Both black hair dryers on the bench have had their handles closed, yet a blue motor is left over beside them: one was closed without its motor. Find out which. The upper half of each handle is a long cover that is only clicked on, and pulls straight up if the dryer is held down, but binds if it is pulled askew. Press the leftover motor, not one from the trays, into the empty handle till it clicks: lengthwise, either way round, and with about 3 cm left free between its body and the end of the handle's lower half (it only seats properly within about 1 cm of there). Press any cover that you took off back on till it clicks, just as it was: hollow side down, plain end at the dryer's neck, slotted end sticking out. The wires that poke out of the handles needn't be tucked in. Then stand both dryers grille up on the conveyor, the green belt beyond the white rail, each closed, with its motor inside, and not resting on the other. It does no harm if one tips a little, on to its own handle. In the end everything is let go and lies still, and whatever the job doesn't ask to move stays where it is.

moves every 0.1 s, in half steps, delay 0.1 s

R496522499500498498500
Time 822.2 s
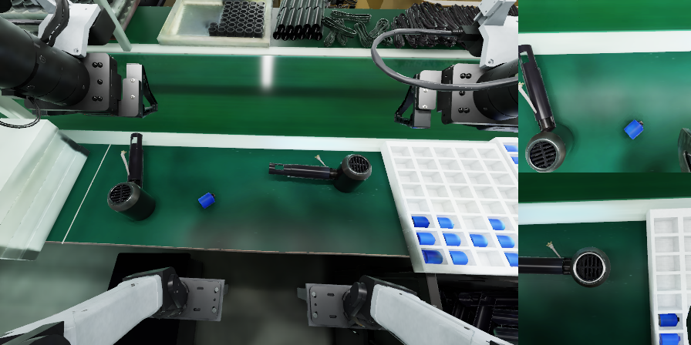C563 R570564304501588547600502495098 L449563310504587549600499495098

R494542499497496496500
R489564496497494496500
R485570494497490496500
R485564492500490498500
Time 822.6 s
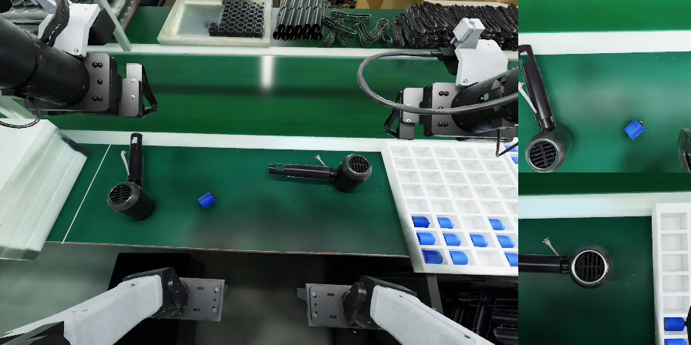C563 R569573304500589545600502497098 L449563310504587549600499495098

R485564494500490498500
R483570495500488498500
R485564494498488498500
R485566494498488498500
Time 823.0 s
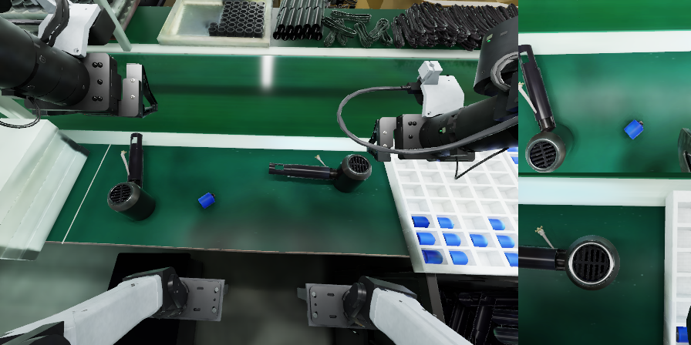C563 R567586303498590543600501501098 L449563310504587549600499495098

R484564499500488498500
R481562495500488498500
R487538496500492498500
R490530500502494498500
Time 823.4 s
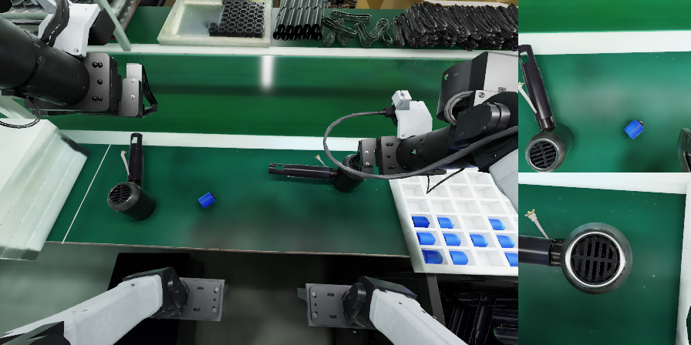C563 R565598303497591541600501505098 L449563310504587549600499495098

R491526506504494497500
R490530502502494498500
R494520501
R494516503
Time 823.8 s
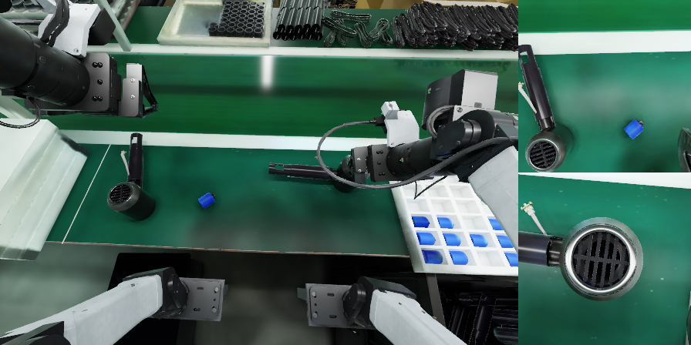C563 R564603303496591541600501507098 L449563310504587549600499495098

R495512507
R495514507
R497512507
R497514507
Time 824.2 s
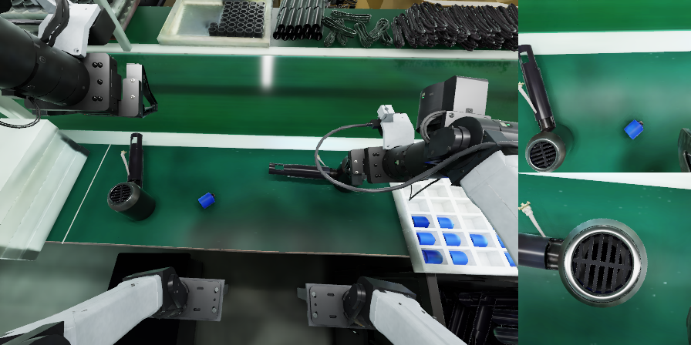C563 R564605304496591542600501508098 L449563310504587549600499495098

R495518509
R495518509
R497514505
R496508503
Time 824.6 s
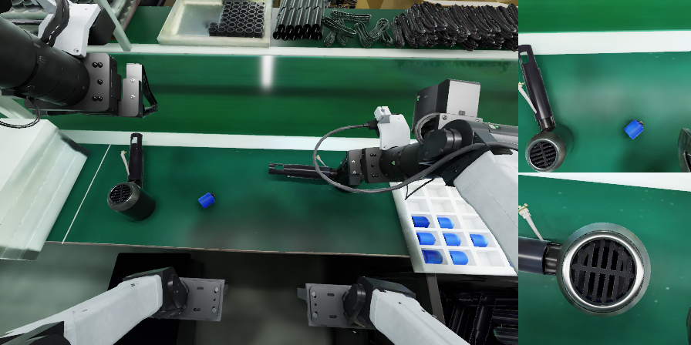C563 R564607305496591542600501508098 L449563310504587549600499495098

R496506503
R496504503
R496504503
R496504503
R498504500
hold
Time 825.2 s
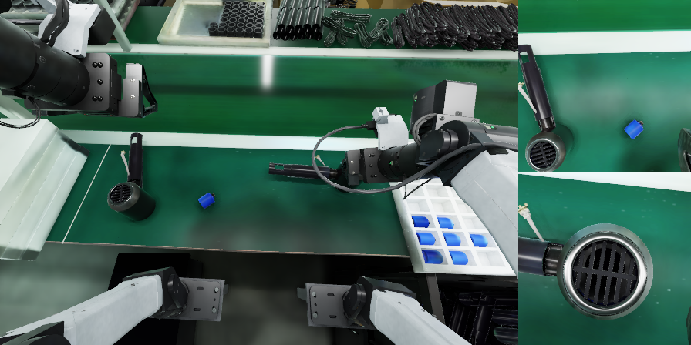C563 R563607305496591542600500509098 L449563310504587549600499495098

hold
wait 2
R502510510
R505522519500498500500
R503536522
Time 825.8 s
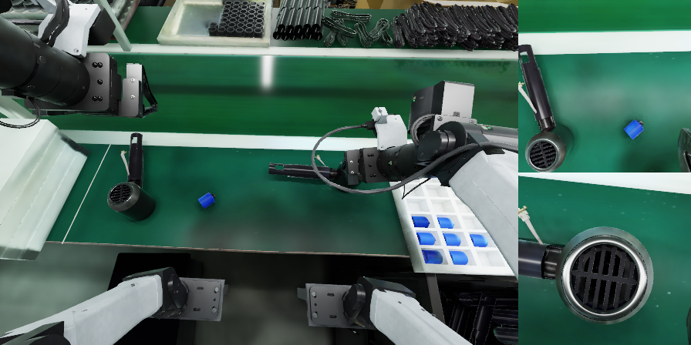C563 R563608306496590543600500509098 L449563310504587549600499495098

R503538518
R502534512
R502528510
R501520506
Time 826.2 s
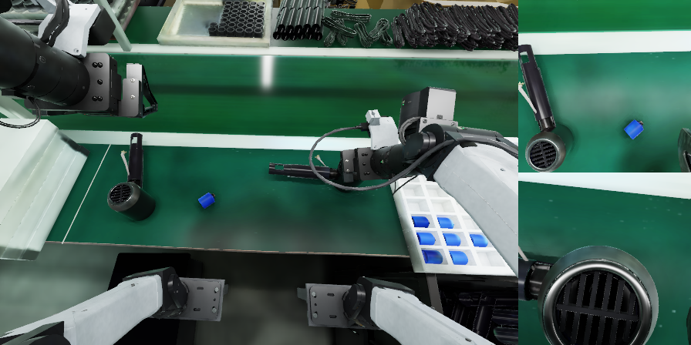C563 R564614310496591542600500509098 L449563310504587549600499495098

R499516506
R499516506
R499518506
R499518504
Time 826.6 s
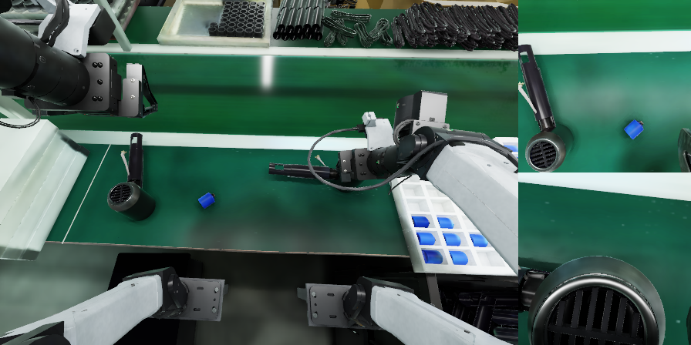C563 R564617311496591542600500509098 L449563310504587549600499495098

R499516504
R500510502
R500506500
hold
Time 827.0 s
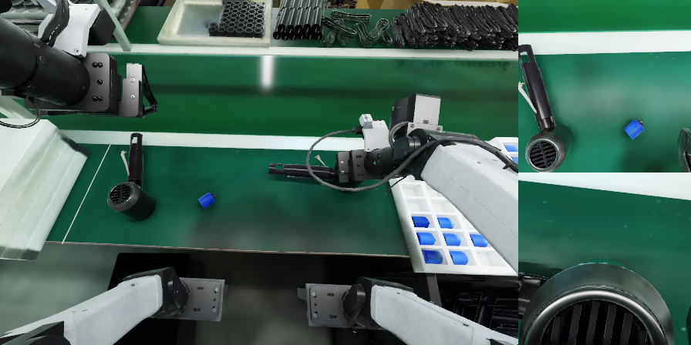C563 R564619312496591542600500510098 L449563310504587549600499495098

hold
hold
R500502500498500500460 L500500500500500500460
R500502500498500502460 L500500500500500500460
R500500500500500502460 L500500500500500500480
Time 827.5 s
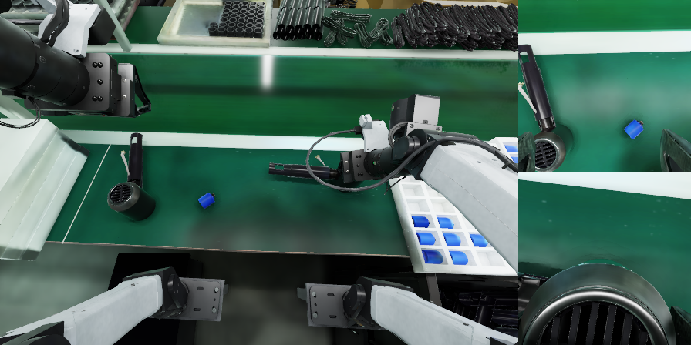C563 R564620312496591541600500510075 L449563310504587549600499495067

R502500500500500500460
R504500499500500500460
R504500499500500500460
hold
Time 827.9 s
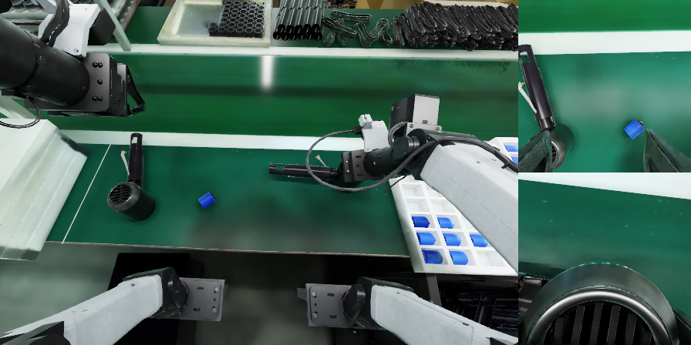C563 R564620312495591541600500510073 L449563310504587549600499495056

hold
R499470506504500499490 L515508504496494501500
R498440511508500499490 L528518508492486503500
R500432514510500498490 L527520506492484503500
R490422528514514500490 L532530509488472502500
R478414538518526499490 L543538513484462501500
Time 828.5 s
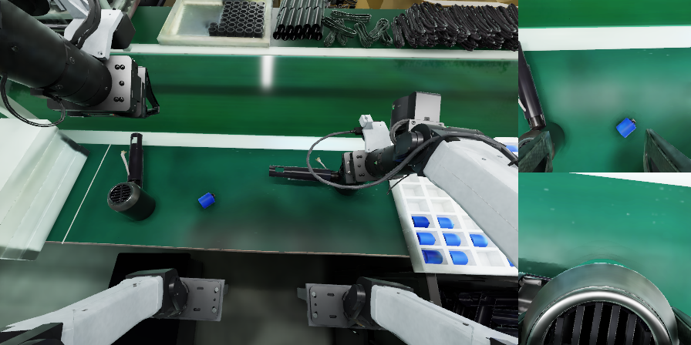C563 R564618310496593537600501509073 L454565311503589546600499496056

R473418537518530499490 L541538516486462500500
R473432535518538501490 L541540514484456501500
R473446533516546501490 L545540513484452501500
R478452530514542502490 L541532514488458500500
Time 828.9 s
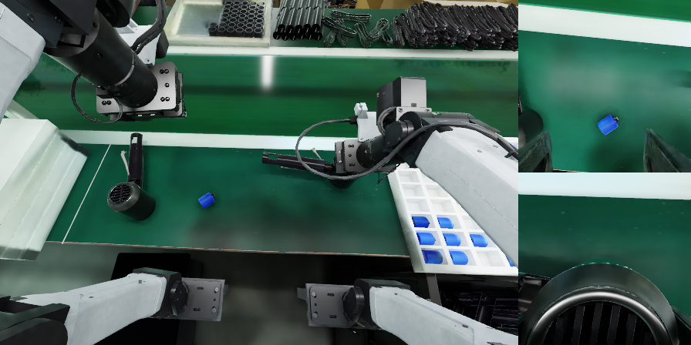C563 R558613313500592539600500499073 L464572313497593535600500509056

R486466529514538502490 L544526519491456497500
R492482528512532500490 L550520520493454497500
R492486526512526500490 L548514521495458497500
R496490523512518500490 L552522522493458495500
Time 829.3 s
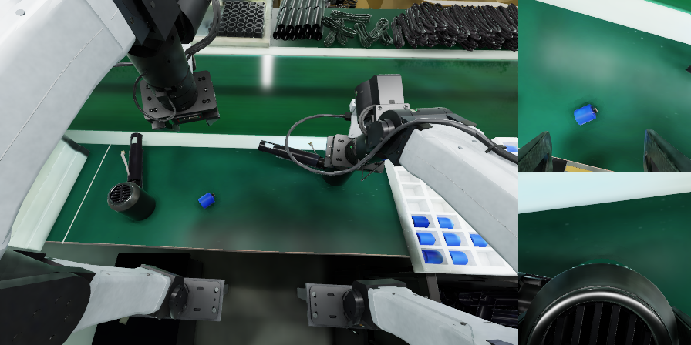C563 R555613315507592540599499484073 L473580314492597524597502526056

R501492516510514500490 L556524521493456495500
R502496512508508501490 L552520520495460495500
R501504506506506501490 L556524519495460493500
R499508504504504501490 L562524520494458491500
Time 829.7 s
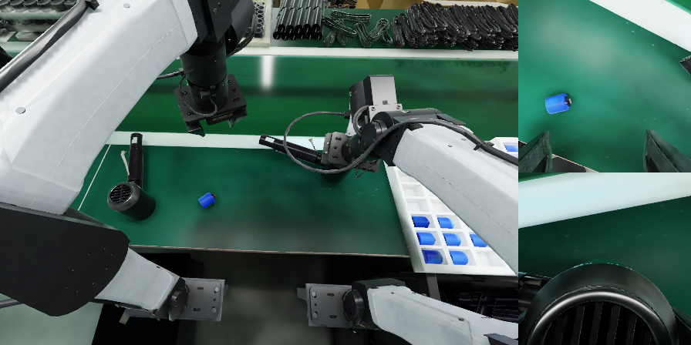C563 R555614317509590542598500480073 L482586317489598514590504542056

R499504504504504501490 L559520517494462491500
R498506502 L565528516492462487500
R498506502504504501490 L570530517490458485500
R498504500 L565526514492464485500
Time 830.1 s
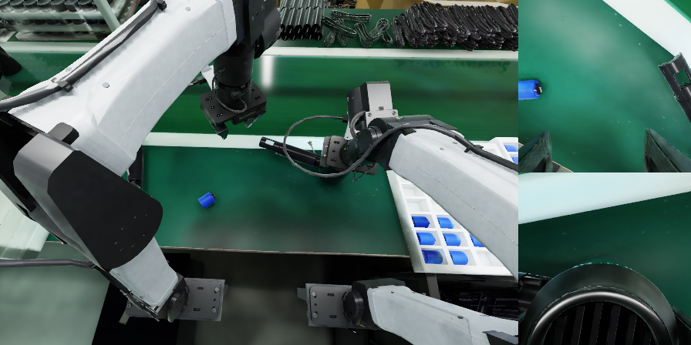C563 R555617316509591541598500479073 L491591320490599508582504557056

R498506500500504500490 L571530513491462483500
R498508500 L575530514491460481500
R498508502 L569524513491464483500
R496520488494502501490 L573530513489464483500
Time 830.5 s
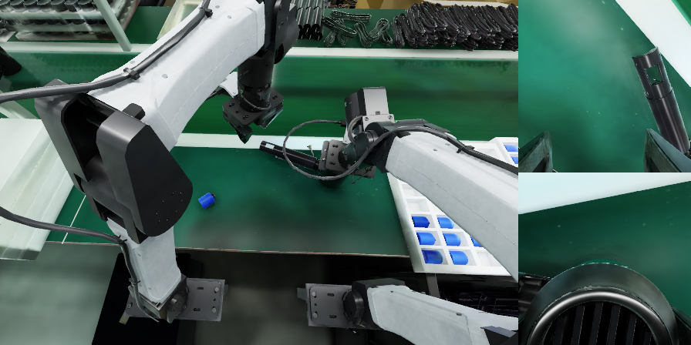C563 R555620315509591539598500479073 L500598322495600500571503570056

R494538475486502502490 L578532516491462481500
R495544470484502503490 L571528513491466483500
R493558457476500504490 L575532512491464481500
R493572444470500505490 L576530516493464481500
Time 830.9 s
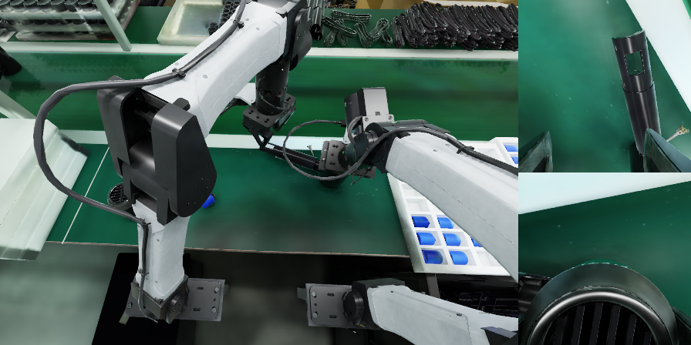C563 R555620315509591540598500479073 L510604324501600494559504581056

R492580436466500503490 L573530515493466481500
R494574438468500503490 L562528510493470483500
R493570444468500503490 L554524508495474485500
R493568446470500503490 L545520505496480488500
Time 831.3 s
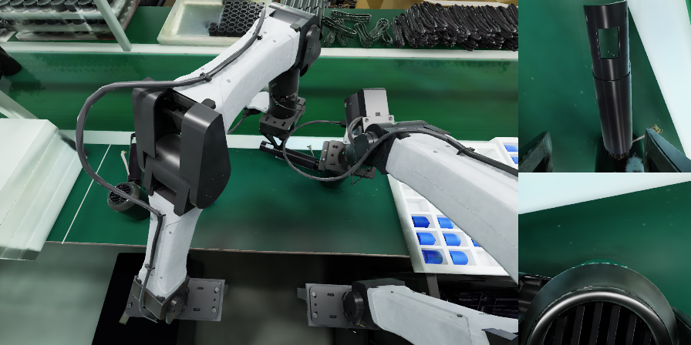C563 R555620315509591540598500479073 L519609327510599492546502589056

R493570444470500503490 L532518499494486491500
R493570442468500503490 L522524497493490495500
R493568444470500503490 L515524495495494497500
R493570444470500503490 L511530494494496499500
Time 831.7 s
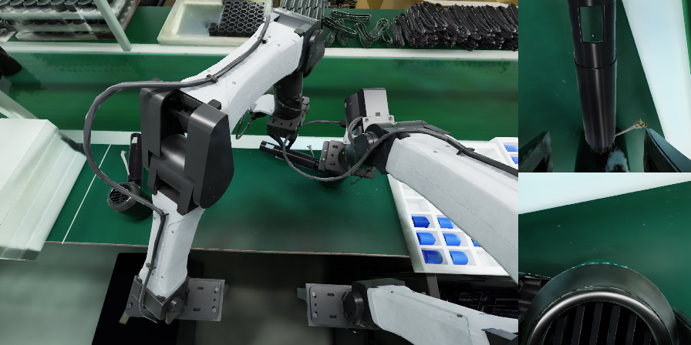C563 R555620315509591540598500479073 L522611328514599493540500591056

R493570444470500503490 L509526492
R493568446470500503490 L509524494
R493568446470500503490 L509528494
R493568446470500503490 L509528492
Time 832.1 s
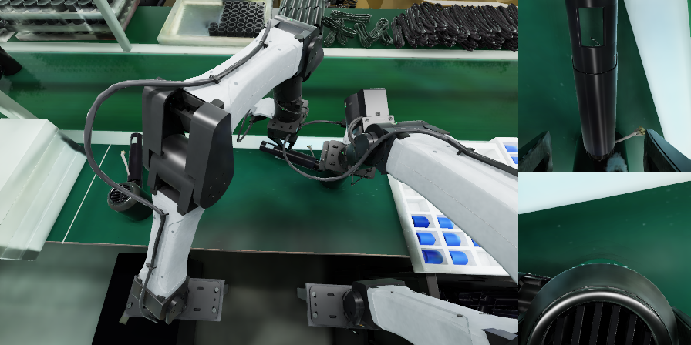C563 R555620315509591540598500479073 L523614328514599493540501592056

R493568444470500503490 L507522493
R493570444470500503490 L507514493
R493568444470500503490 L509510494
R493568446470500503490 L509510494
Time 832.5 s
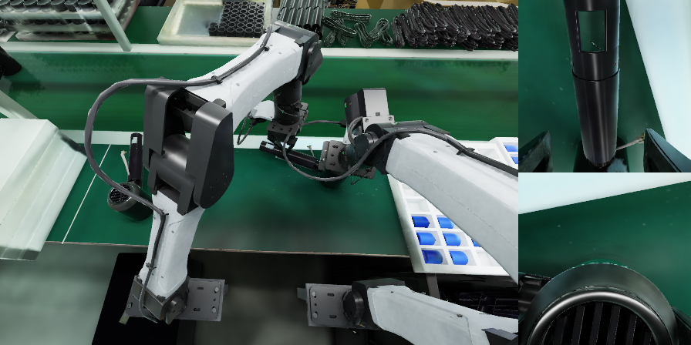C563 R555620315509591540598500479073 L523615328514599492540502592056

R493568446470500503490 L507510495
R493568444470500503490 L507510495
R493568444470500503490 L505510495
R493568444470500503490 L504506497
R493568446470500503490
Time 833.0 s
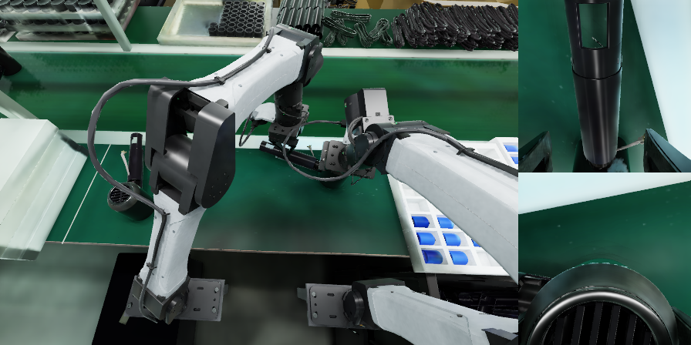C563 R555620315509591540598500479073 L524617327515599491539503592056

R493568446470500503490
R493568444470500503490
R493570444470500503490 L502510500
R493568444470500503490 L506522497
R493568446470500503490 L505530493
